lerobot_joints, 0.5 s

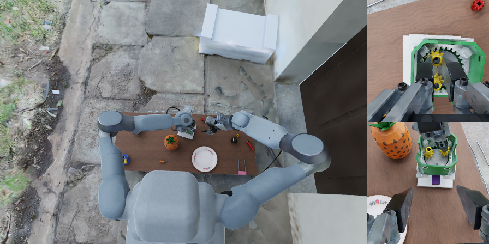R joints 58 39 -124 106 69 -4 -28, 425 -146 352, 11 56 -82, 98 -18 0, 54. L joints -17 -72 74 -93 -145 19 -66, 471 -46 277, 25 -7 -97, -24 -97 1, 12. Camera 70 -38 1529, 31 1 -95, 3 -100 0
{"right_j1.pos": 58.0, "right_j2.pos": 39.0, "right_j3.pos": -124.0, "right_j4.pos": 105.6, "right_j5.pos": 68.5, "right_j6.pos": -4.2, "right_j7.pos": -28.2, "right_grip.pos": 54, "left_j1.pos": -16.7, "left_j2.pos": -71.7, "left_j3.pos": 73.6, "left_j4.pos": -92.6, "left_j5.pos": -144.8, "left_j6.pos": 19.3, "left_j7.pos": -65.6, "left_grip.pos": 12}

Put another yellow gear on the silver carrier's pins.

{"right_j1.pos": 58.0, "right_j2.pos": 39.0, "right_j3.pos": -124.0, "right_j4.pos": 105.6, "right_j5.pos": 68.5, "right_j6.pos": -4.2, "right_j7.pos": -28.2, "right_grip.pos": 54, "left_j1.pos": -15.9, "left_j2.pos": -72.0, "left_j3.pos": 74.1, "left_j4.pos": -91.8, "left_j5.pos": -144.0, "left_j6.pos": 19.1, "left_j7.pos": -64.9, "left_grip.pos": 0}
